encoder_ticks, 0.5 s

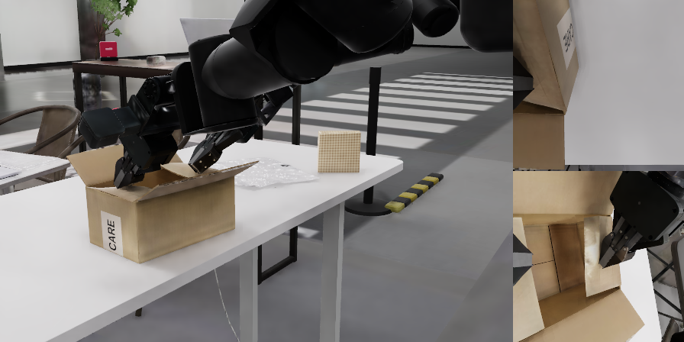R joints -39 0 67 -63 -19 28 21, 423 208 124, 19 73 -66, 97 -25 0, 0. L joints 3 46 -21 -99 133 -18 34, 459 348 117, 65 -5 -76, 76 -5 65, 0. Camera -291 961 373, 59 -77 -25, -79 -61 0
1603,2048,2813,1326,1833,2367,2292,0,2083,2566,1807,927,3561,1842,2434,0

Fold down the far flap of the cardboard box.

1602,2049,2814,1328,1833,2370,2293,0,1888,2539,1738,938,3553,1803,2750,51
